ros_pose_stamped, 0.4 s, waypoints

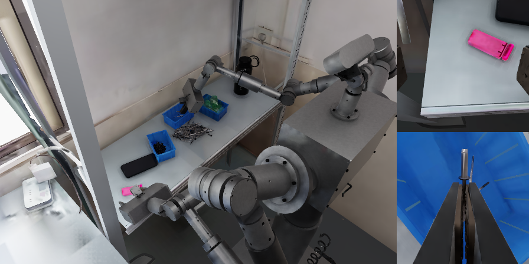R 677 -48 53, 38 22 -90, 86 -45 25, 1. L 367 449 120, 78 1 -62, 2 -100 0, 78. Camera -216 677 977, 54 -50 -68, -68 -73 0
right_pose: {position: {x: 0.6771, y: -0.0481, z: 0.0533}, orientation: {x: 0.822, y: 0.524, z: 0.224, w: 0.009}}
right_gripper: {position: 0.0007}
left_pose: {position: {x: 0.3671, y: 0.4490, z: 0.1203}, orientation: {x: -0.900, y: -0.008, z: -0.435, w: 0.004}}
left_gripper: {position: 0.0780}

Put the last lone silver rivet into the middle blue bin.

right_pose: {position: {x: 0.6819, y: -0.0460, z: 0.0428}, orientation: {x: 0.823, y: 0.524, z: 0.219, w: 0.008}}
right_gripper: {position: 0.0200}
left_pose: {position: {x: 0.3672, y: 0.4489, z: 0.1205}, orientation: {x: -0.901, y: -0.008, z: -0.434, w: 0.004}}
